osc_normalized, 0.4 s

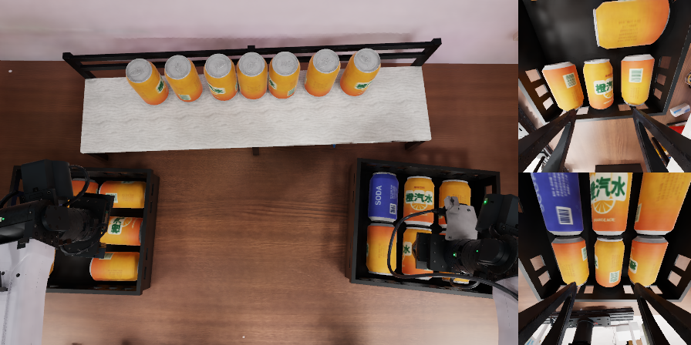R 275 -354 132, 2 0 -100, -10 -100 0, 78. L 320 329 140, 3 1 -100, 100 -9 3, 75. Camera 297 -4 849, 19 2 -98, 1 -100 -1

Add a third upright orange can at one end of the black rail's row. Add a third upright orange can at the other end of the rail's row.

[-0.005, -0.004, -0.045, 0.000, 0.000, 0.000, -0.70, -0.032, 0.002, -0.074, 0.001, 0.028, 0.022, -0.58]
